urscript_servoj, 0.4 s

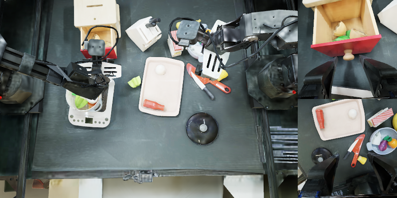R joints -1 -20 28 -5 67 21, 14 -170 204, 9 23 -97, 94 -33 0, 61. L joints -11 17 32 48 69 -128, 90 163 55, 73 11 -68, 2 -99 -14, 48. Camera -230 -19 806, 22 1 -97, -2 -100 -1
servoj([-0.0116, -0.3477, 0.4972, -0.0868, 1.1630, 0.3699]) # right
rq_move(4) # right
servoj([-0.1927, 0.3000, 0.5634, 0.8334, 1.2097, -2.2420]) # left
rq_move(60) # left

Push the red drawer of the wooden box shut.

rq_move(0) # right
servoj([-0.1860, 0.3099, 0.5695, 0.8430, 1.2136, -2.2464]) # left
